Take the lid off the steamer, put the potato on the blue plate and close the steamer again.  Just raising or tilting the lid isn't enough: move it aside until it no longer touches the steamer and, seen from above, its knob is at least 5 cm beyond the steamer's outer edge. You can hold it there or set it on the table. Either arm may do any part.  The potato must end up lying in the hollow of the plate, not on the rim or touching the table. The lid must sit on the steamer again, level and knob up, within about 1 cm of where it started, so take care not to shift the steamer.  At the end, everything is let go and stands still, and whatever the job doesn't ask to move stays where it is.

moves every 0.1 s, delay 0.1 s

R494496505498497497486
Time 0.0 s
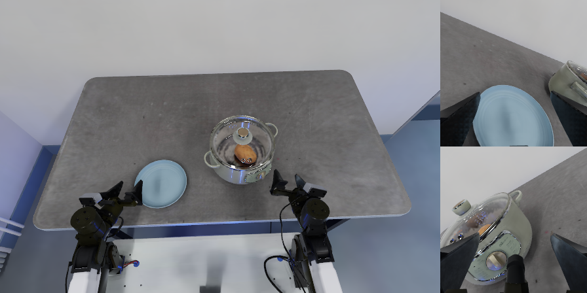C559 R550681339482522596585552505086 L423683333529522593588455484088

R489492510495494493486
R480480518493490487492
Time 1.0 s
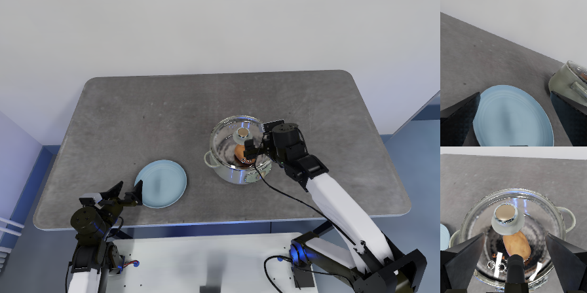C559 R523659360467566567593509536075 L423683333529522593588455484088

R488496510491492487500
R495500504495496492500
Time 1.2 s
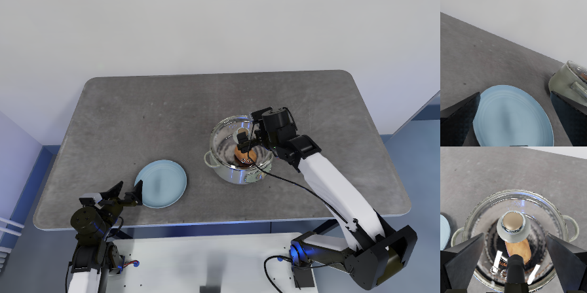C559 R520658362469573562591504541075 L423683333529522593588455484088

R499502502498499496500
R501503501
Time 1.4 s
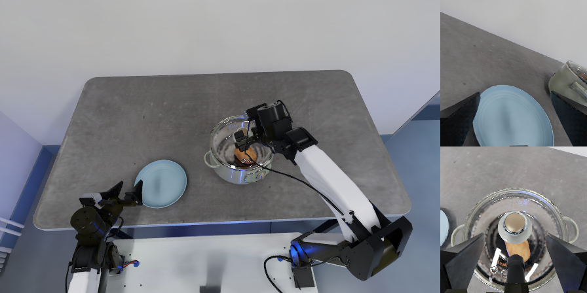C559 R519658362470574560591502542075 L423683333529522593588455484088

R500501502
R500501502
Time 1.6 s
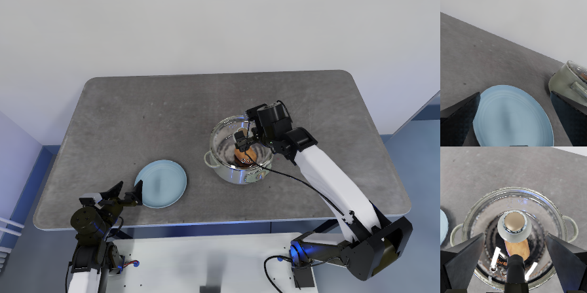C559 R519658362471574560591502542075 L423683333529522593588455484088

R500501502
hold
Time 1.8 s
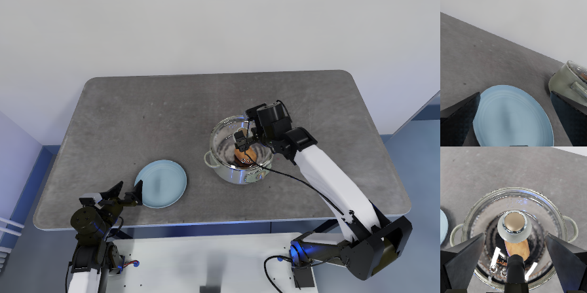C559 R519658363471574560591502542075 L423683333529522593588455484088

hold
hold
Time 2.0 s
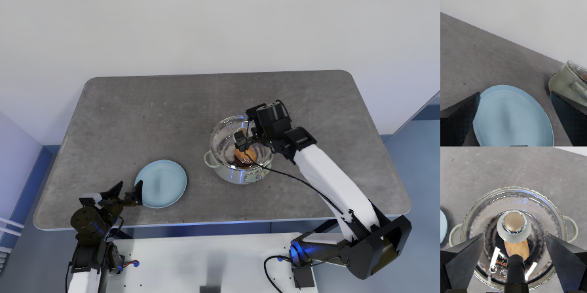C559 R520658363471575560591501542075 L423683333529522593588455484088

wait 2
R498509505
R495517510
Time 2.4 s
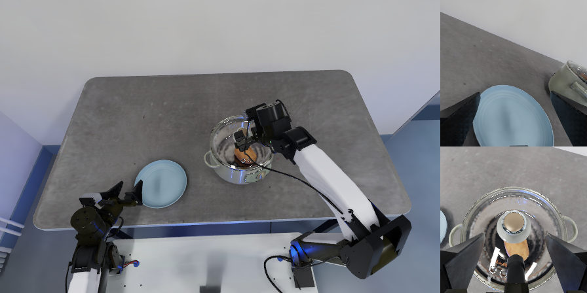C559 R519659363471575560591501542075 L423683333529522593588455484088

R492528517
R490534521
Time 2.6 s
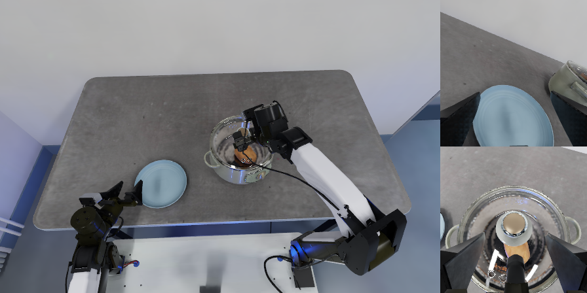C559 R517666367472575559591501542075 L423683333529522593588455484088

R490529519
R492521516
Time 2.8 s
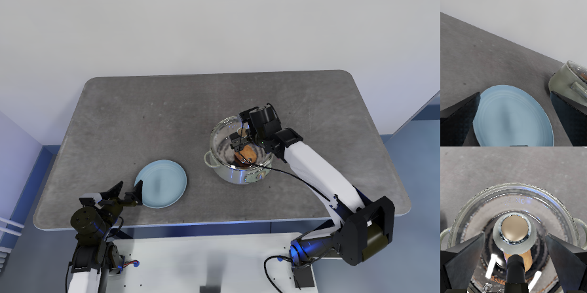C559 R516672369472576558591501542075 L423683333529522593588455484088

R496508509
R498503504
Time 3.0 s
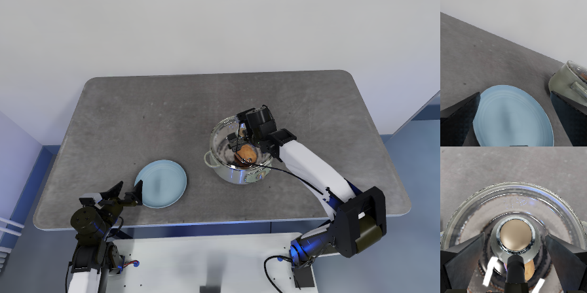C559 R515673371472575559591501542075 L423683333529522593588455484088

hold
hold
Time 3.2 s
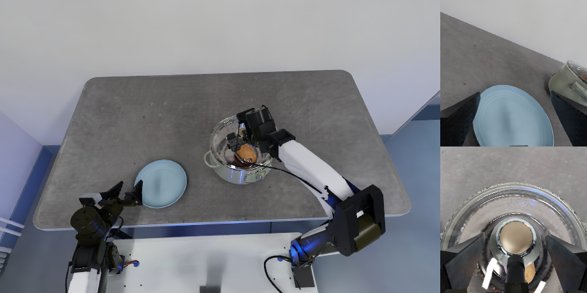C559 R515673371472575560591501542075 L423683333529522593588455484088

hold
R500501501500500501460
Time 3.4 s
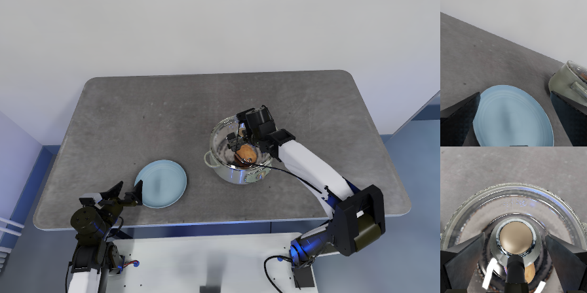C559 R515673372472575560591501542075 L423683333529522593588455484088

R500501500500500501460
R500501500500499500460
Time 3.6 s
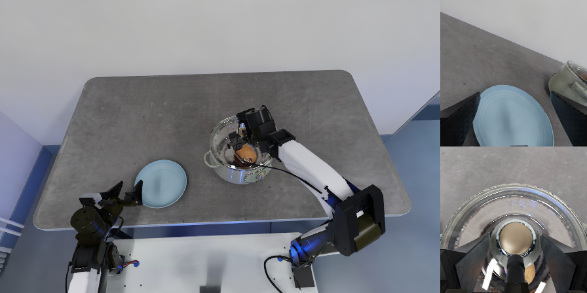C559 R515673372472575560591501542044 L423683333529522593588455484088

R500501499500499500460
R500501499499500500460
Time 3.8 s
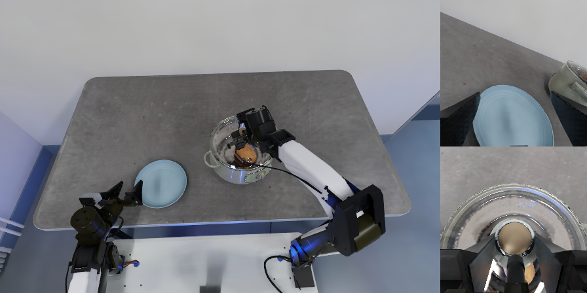C559 R515673372472575560591501542044 L423683333529522593588455484088

R499501499499500500460
hold
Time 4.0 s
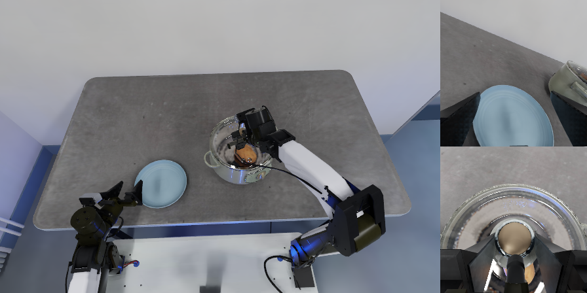C559 R515673372472575560591501542044 L423683333529522593588455484088

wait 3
R500489499
R501477499
R508462498501501501490
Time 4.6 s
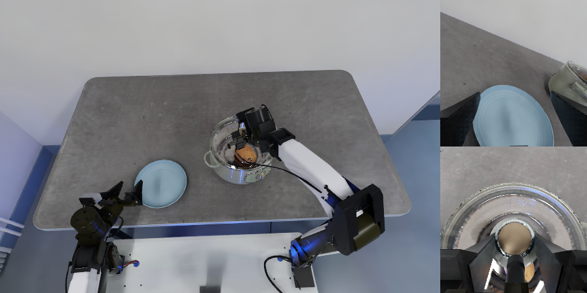C559 R516673371473578557591501542044 L423683333529522593588455484088

R515450499504502502490
R534456498507510502490
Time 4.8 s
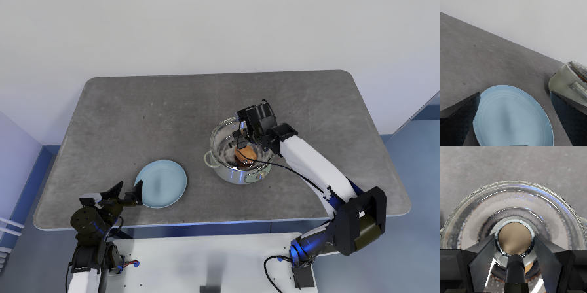C559 R519665368473579555591502540044 L423683333529522593588455484088

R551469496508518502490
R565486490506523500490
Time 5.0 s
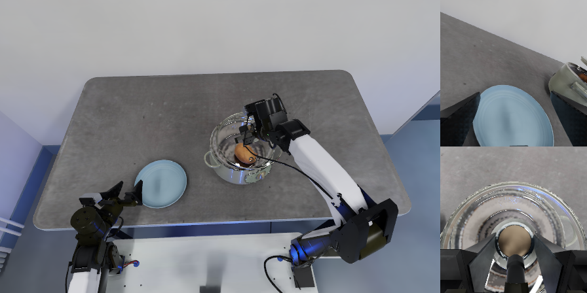C559 R526660368477576561594502533035 L423683333529522593588455484088

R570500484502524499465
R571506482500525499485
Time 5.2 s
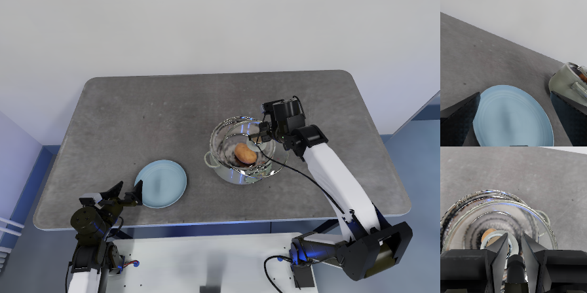C559 R543660365490575565599501515000 L423683333529522593588455484088

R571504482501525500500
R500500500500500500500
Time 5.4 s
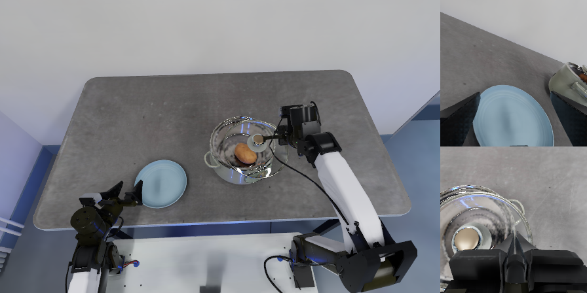C559 R554661363499575566600500502000 L423683333529522593588455484088

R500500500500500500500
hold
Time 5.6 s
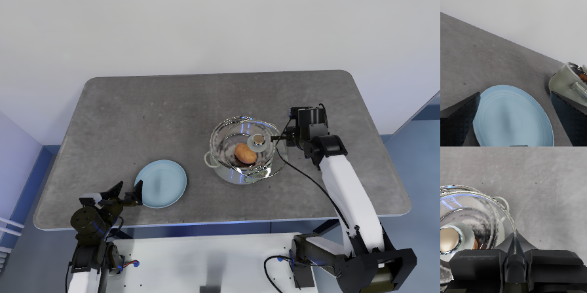C559 R551661363496576565600501505000 L423683333529522593588455484088

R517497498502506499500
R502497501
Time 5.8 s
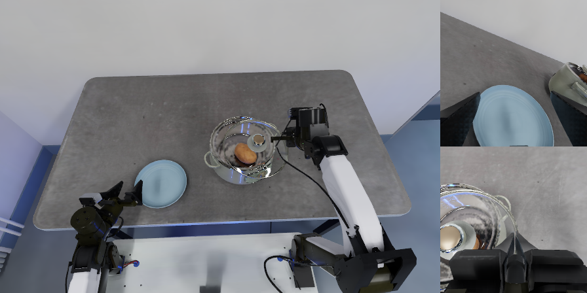C559 R554661363498576565600501502000 L423683333529522593588455484088

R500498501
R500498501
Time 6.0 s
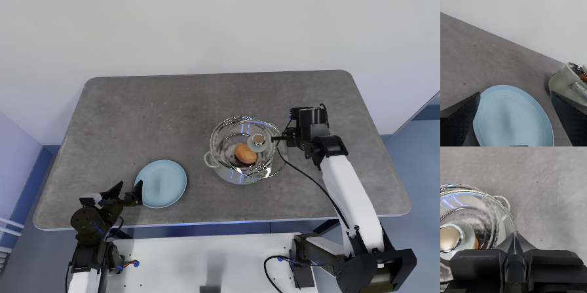C559 R554661363498576565600501502000 L423683333529522593588455484088

R488495497503495501540
R475493493503490502540
R457490487504482504540
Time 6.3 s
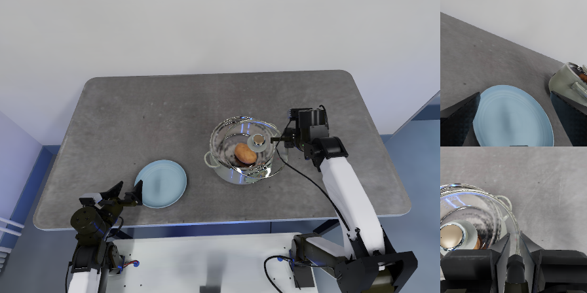C559 R548659360491574567599503510036 L423683333529522593588455484088

R447489482505477505540
R453490483504480504532
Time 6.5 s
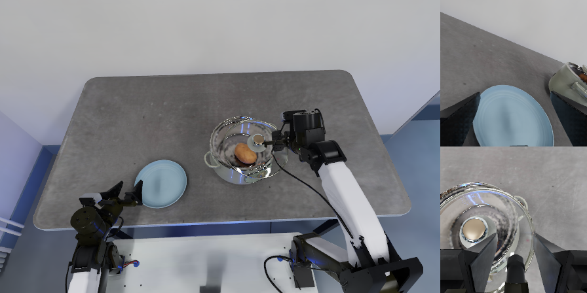C559 R540658357482572567598505521057 L423683333529522593588455484088

R465492488504485503517
R483496494502492501500
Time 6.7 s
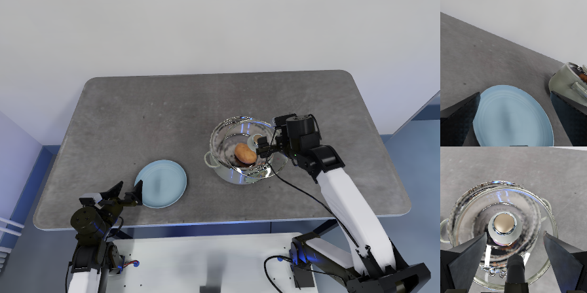C559 R533657354472571565594507533074 L423683333529522593588455484088

R494497498502497501500
hold
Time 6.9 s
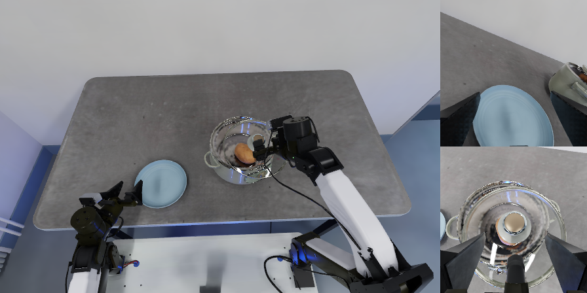C559 R532656354471570565594507534074 L423683333529522593588455484088

hold
hold
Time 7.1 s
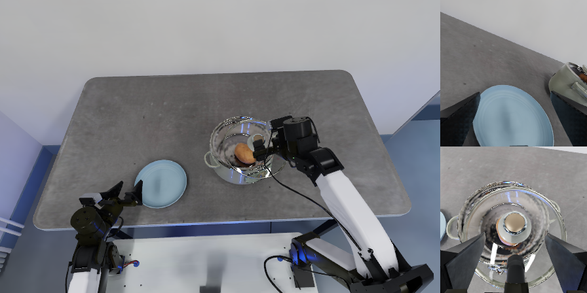C559 R532656354471570565594507534074 L423683333529522593588455484088

hold
hold
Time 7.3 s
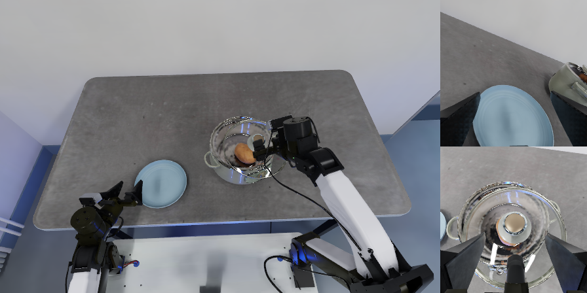C559 R532656354471570566594507534074 L423683333529522593588455484088

hold
hold
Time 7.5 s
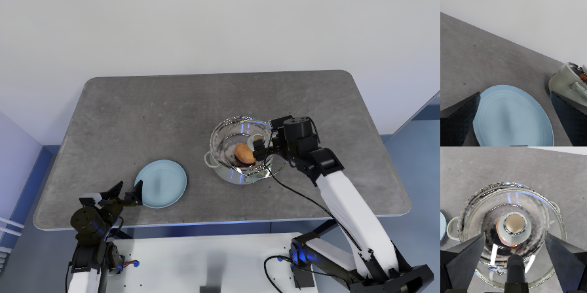C559 R532656354471569566594507534074 L423683333529522593588455484088

hold
R498509506
R496517512
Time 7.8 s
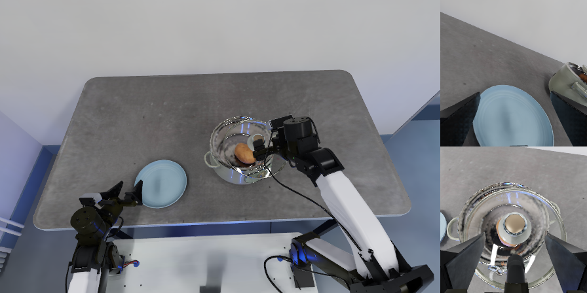C559 R532657354471569566594507534074 L423683333529522593588455484088

R493528519
R490533524
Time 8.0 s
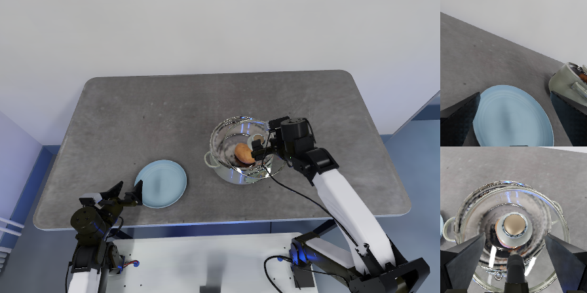C559 R530664358471570565594507534074 L423683333529522593588455484088

R491528522
R493520517
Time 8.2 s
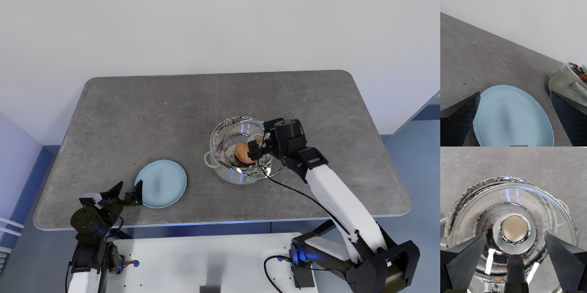C559 R528670362470570565593507535074 L423683333529522593588455484088

R497507510
R499502505
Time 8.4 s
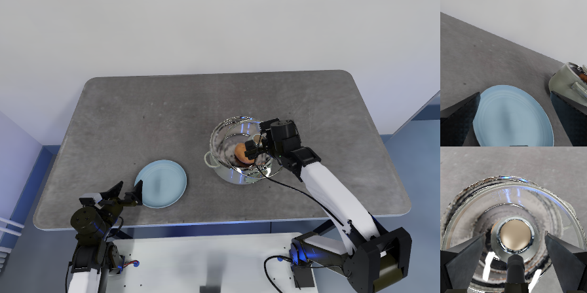C559 R527671363470570565593507535074 L423683333529522593588455484088

R500499502
hold
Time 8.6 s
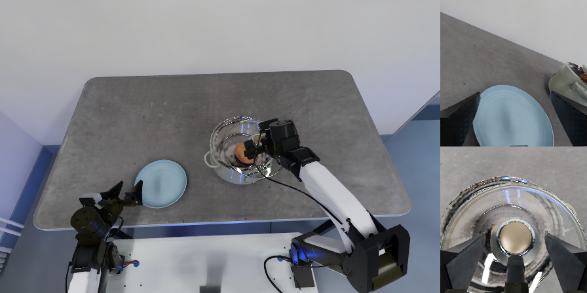C559 R527671363470569565593507535074 L423683333529522593588455484088

hold
R501500501500500499460
